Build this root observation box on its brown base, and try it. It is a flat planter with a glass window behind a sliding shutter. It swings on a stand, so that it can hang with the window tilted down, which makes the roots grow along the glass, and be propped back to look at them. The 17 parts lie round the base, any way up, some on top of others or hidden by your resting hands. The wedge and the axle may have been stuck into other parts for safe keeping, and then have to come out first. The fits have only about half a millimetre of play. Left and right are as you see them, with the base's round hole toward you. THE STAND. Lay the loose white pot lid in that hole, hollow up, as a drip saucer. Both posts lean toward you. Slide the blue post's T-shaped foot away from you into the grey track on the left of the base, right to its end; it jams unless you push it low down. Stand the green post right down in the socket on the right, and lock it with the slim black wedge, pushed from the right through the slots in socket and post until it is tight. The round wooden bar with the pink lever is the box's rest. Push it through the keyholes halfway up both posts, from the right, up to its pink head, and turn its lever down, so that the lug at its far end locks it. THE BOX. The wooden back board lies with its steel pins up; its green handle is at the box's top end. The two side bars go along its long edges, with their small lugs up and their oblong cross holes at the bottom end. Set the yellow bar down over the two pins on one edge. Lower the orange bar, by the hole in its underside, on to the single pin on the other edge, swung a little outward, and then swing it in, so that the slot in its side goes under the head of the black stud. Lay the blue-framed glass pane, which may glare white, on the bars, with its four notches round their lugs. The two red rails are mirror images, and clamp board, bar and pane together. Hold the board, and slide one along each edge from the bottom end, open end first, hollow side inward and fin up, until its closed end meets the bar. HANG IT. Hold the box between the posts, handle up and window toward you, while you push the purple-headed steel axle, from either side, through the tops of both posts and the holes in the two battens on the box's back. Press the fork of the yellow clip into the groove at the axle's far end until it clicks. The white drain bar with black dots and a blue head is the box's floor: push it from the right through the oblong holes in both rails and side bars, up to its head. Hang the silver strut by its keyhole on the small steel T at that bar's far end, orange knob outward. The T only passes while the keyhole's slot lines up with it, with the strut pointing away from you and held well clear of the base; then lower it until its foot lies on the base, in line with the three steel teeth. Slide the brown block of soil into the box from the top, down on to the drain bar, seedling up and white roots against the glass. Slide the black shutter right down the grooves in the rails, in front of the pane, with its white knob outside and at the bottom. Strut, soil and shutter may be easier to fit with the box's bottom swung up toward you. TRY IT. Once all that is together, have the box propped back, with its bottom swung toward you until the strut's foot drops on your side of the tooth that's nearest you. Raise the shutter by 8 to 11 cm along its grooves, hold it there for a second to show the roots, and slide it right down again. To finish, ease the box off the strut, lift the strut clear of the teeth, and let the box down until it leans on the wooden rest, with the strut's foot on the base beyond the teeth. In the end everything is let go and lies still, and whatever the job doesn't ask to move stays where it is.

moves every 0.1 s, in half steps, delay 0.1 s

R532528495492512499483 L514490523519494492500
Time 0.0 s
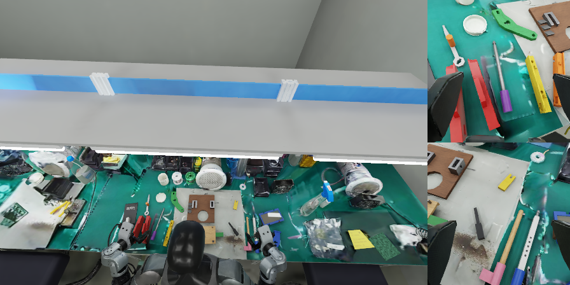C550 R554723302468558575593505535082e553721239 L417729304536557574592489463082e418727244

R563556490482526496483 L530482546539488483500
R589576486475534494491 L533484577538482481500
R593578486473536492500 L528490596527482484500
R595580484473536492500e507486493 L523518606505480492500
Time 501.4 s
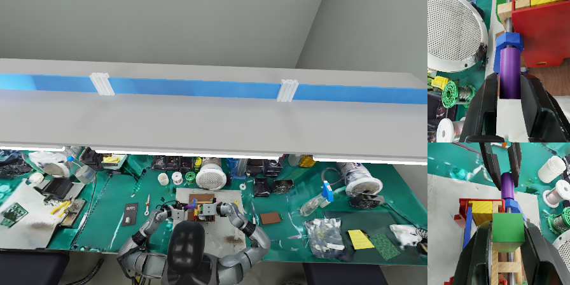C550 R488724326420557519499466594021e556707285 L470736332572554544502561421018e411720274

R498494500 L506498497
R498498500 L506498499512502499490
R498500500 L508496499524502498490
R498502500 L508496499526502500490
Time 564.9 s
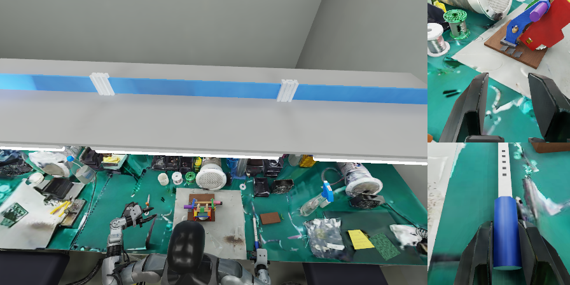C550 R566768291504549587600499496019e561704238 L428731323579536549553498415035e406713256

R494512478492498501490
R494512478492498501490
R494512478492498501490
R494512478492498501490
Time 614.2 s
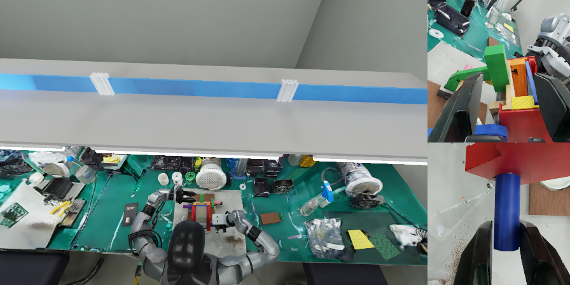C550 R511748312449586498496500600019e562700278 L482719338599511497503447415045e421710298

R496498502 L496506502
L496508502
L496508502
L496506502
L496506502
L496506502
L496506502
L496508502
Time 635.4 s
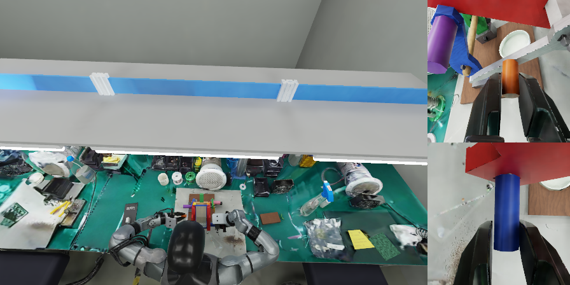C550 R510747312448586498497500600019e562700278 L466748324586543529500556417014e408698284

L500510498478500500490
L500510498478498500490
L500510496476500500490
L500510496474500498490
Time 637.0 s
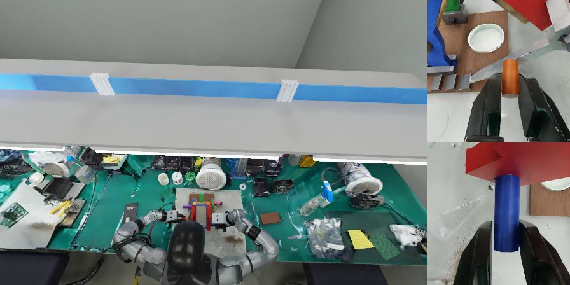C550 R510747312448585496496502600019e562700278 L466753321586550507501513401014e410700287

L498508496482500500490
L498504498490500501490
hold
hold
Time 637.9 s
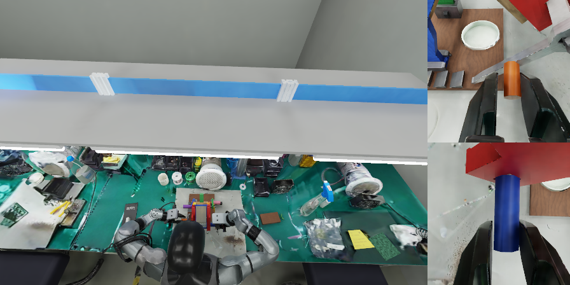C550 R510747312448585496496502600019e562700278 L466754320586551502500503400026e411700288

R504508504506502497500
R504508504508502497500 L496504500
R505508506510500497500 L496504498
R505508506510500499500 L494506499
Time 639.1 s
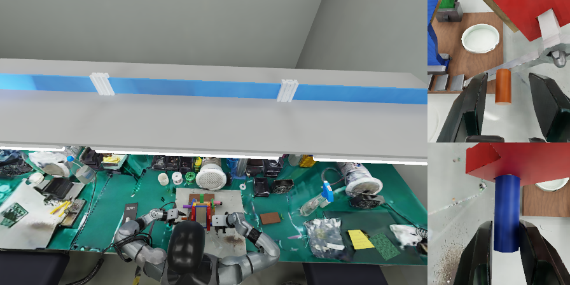C550 R510749313448585505497492600019e563701276 L467753320587550502500503400037e411700288

R506502503 L494506501
R506502501 L494506501
R506502501 L494506501
R504502502 L494506499
R504502504 L494504499
R506502501 L494504499
R506502501 L494506501
R504502502 L494506501
R504502504 L494506501
R502500502 L494506501
R500500500 L494506501
R498498500500500500500 L494506499
L496504498
L496504498
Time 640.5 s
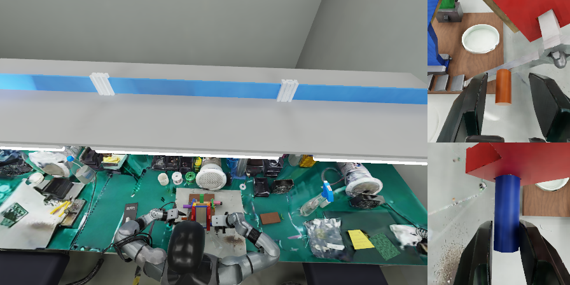C550 R510749313448586505497492600019e563701276 L467753320587550502500503400037e411700289

L496504498
L494506499
R500500502 L494506499
L494504499
L496504498
L496504498
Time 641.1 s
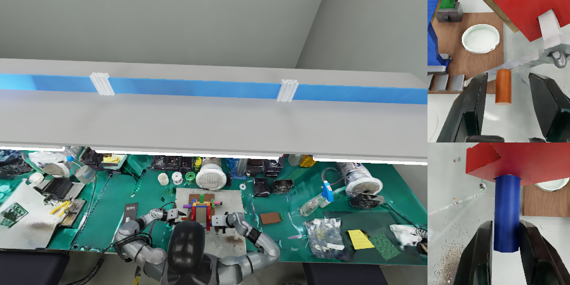C550 R510749313448585505497492600019e563701276 L467753320587550502500503400037e411700289

L494506499
L494506499
L494506501
L494506499
L496504498
L496504498
L494506499
L494506499
L496504498
L496504498
L494506499
R500500500500500500525 L494506499
R500500500500500500525 L494506499
R514506499495506494515 L494506499
R514506499495504494500 L494506499
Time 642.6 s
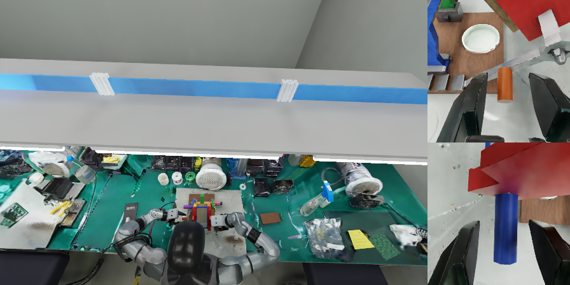C550 R508749313446584505495490599042e562701276 L467753320587550502500503400037e411700289

R510504499 L496504498
R508504499 L496504498
R508504499 L496504498
R508504499 L494506499
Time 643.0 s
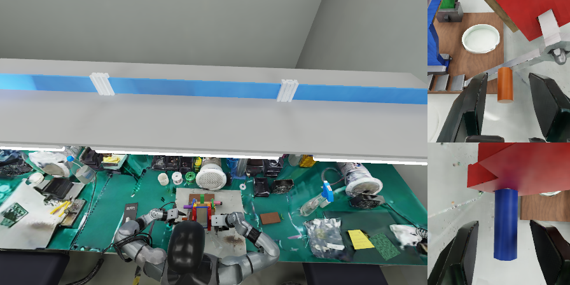C550 R509749313447585505495491599043e562701277 L467753320587550502500503400037e411700289

R508504499 L494506499
R508504497 L494506499
R506504497 L496504498
R506504497 L496504498
R508504497 L496504496
R508504497 L496504498
R508504497 L496504498
R508504497 L496506498
R508504499 L496506498
R506504497 L496506498
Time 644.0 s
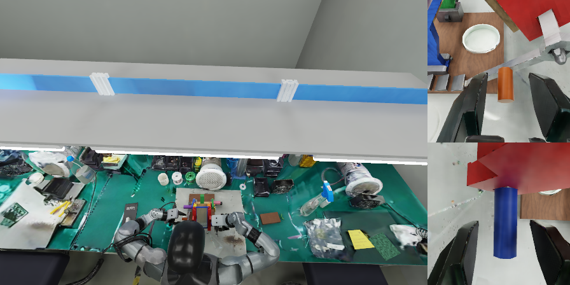C550 R509749314447585505496491599043e563701276 L467753320587550502500503400037e411700288

R504504498 L496506496
R504504498 L496504496
R504504498 L498504498
R504504498
R504504498 L498502498
R504504498 L498502498
R504504498 L498502498
R504504498 L496504500
R502504500 L496502500
L496504498
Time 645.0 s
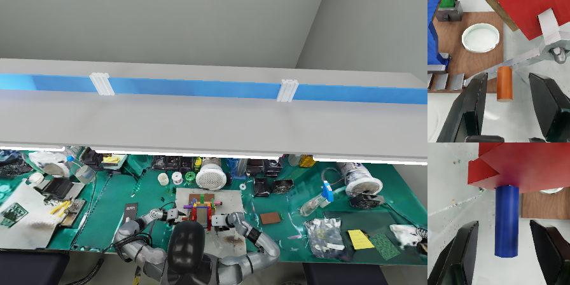C550 R510749313448585505496492600043e563701276 L466753320587550502500503400037e411700288

hold
hold
hold
Le490520479
Le487542461
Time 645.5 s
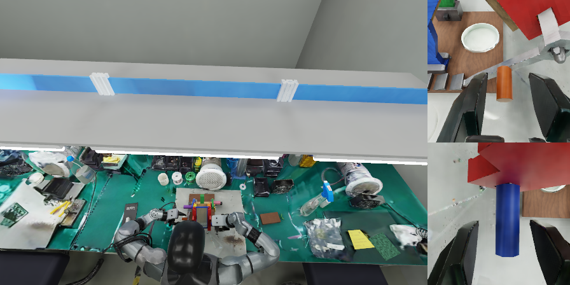C550 R510749313448585505496492600043e563701276 L466754319587550502501502400037e410702287

L499496506e488558451
L504482518508502501500e496560456
L504480518510502501500e504564459
L500478518510502501500e515566465
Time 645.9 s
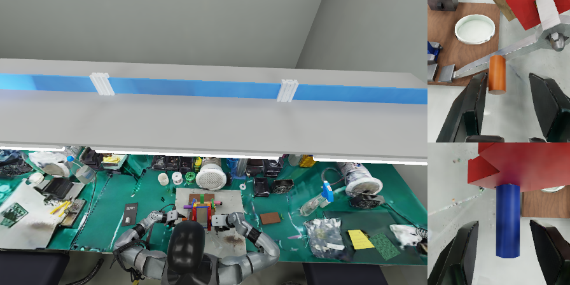C550 R510749313448585505496492600043e563701276 L466756318587549501503498400037e409712280

L495482516508500503500e521566468
L491488515506498505500e530564473
L489492511506498505500e536558479
L489496509505500506500
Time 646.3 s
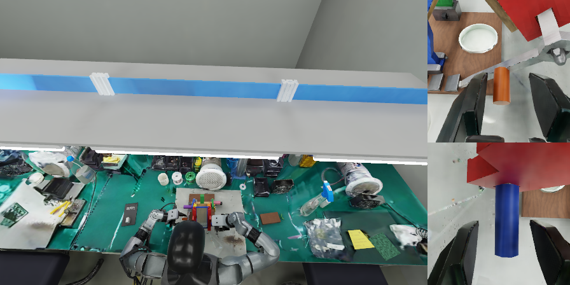C550 R510749313448585505496492600043e563701276 L467754319588548502502501400037e413723274

L488498505503500506500
L494500501
hold
hold
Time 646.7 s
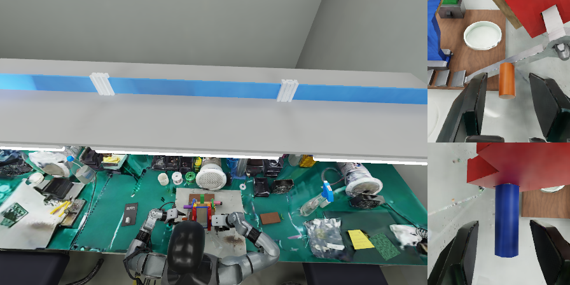C550 R510749313448585505496492600043e562701276 L466754320587550503503502400037e416727273

hold
hold
hold
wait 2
R510474499500502500538 L484490499
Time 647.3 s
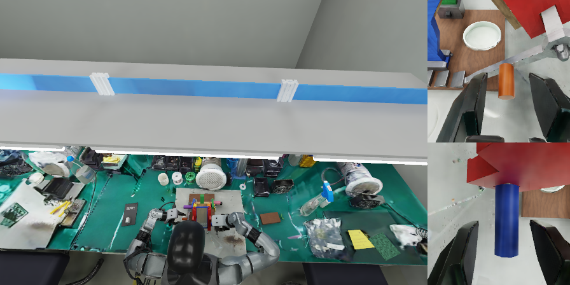C550 R510749313448585505496492600043e563701276 L466754320587550503502502400037e416727273

R522448496500502500538 L466480497502502502500
R524426494500500502524 L452474498
R520420494500498504506 L451472496
R547454504507500487500 L436466498504482498500
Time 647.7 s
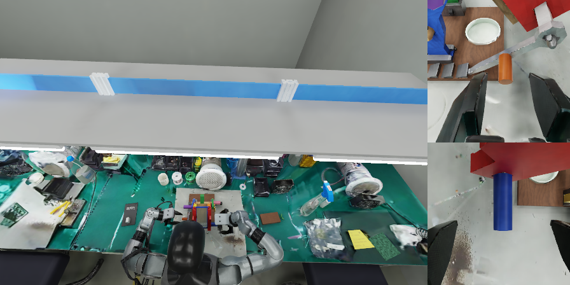C550 R514741313450586506497491600080e564695274 L460751320586552502501503400037e413724271

R577490513516502471500 L417458495510466497500e459448439
R603522525513500461500 L414450499507454489500e464448433
R613536534508498459500 L423442511502452480500
R620542536502500458500 L430436522498450472500
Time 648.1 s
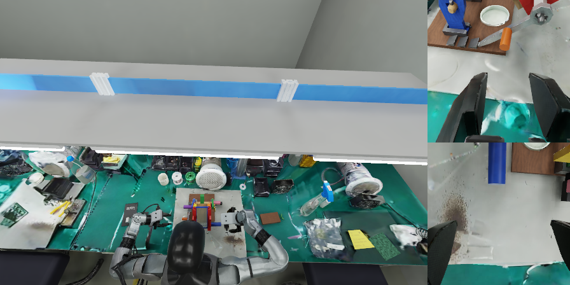C550 R525739315462592511496486599081e565688270 L447747317584552516516503401037e408717263

R625542533500500458500 L426436527492448475500
R627538529498500456500 L422430529498454480500
R631536527496500454500 L418424527507460485500
R633534525496500450500 L441446519509474491500
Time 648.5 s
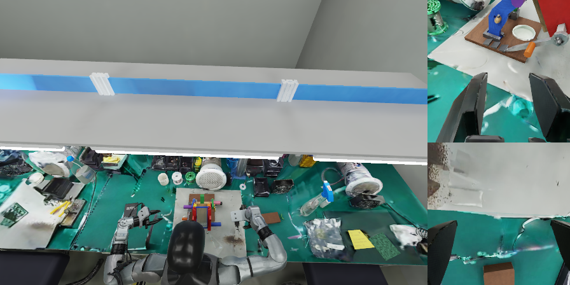C550 R548747322488599511491488599081e565691272 L434735322582540541546497411037e406714257

R634534522495502446500 L471472509506486495500
R636534516495502442500 L490492501
R636532512495502438500 L494500499
R631530507494502434500 L494500499
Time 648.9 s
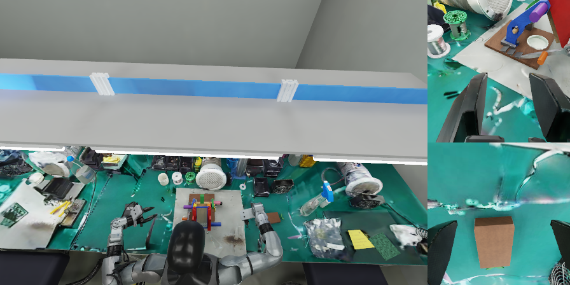C550 R569753326518598509488493599081e563696276 L429730323579537549553499415037e406712256

R623528505494502432500 L494500499
R584516501496502454500 L494500501
R548502498500502476500 L494500501
R522494496501502492500 L494500501
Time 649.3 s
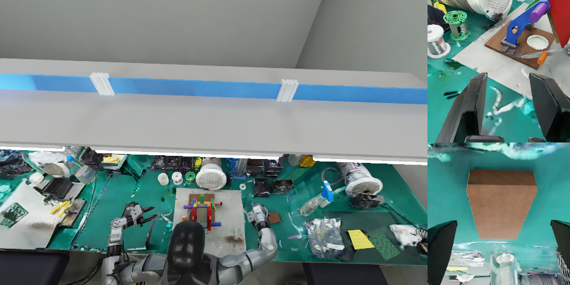C550 R584759327547588507486500599081e561700280 L429730323579537549553499415037e406712256

R510496497 L496500500
R510496495 L496500500
R510496495 L496500498
R512496495 L496500498
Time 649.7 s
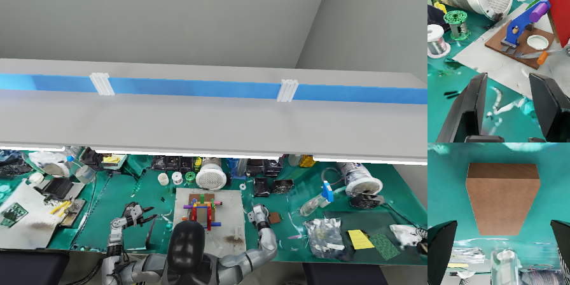C550 R585758328548587507486500599081e561700280 L429730323579537549553499415037e406712256

R512496495 L496500498
R512496495 L494500499
R510496495 L494500501
R510496495 L494500501
R508498497 L494500501
R508498497 L496500500
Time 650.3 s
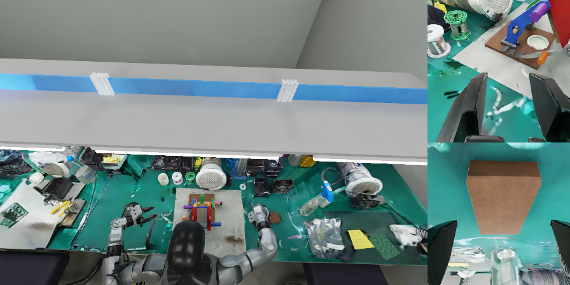C550 R585758327549587507486500599081e561700280 L429730323579537549553499415037e406712255

R508498497 L496500500
R506498497 L496500498
R506498497 L496500498
R504498498 L496500498
R504498498 L496500500
R506498497 L496500500
R508498497 L496500500
